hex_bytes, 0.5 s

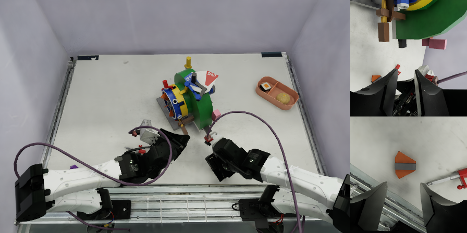R 156 918 307, -30 87 39, 79 -1 61, 52. L 10 780 365, 37 40 84, 46 -86 21, 27. Camera 971, -2 86 51, 100 2 0

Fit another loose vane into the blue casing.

8278038EC8038208035B7800800800800800800A9D
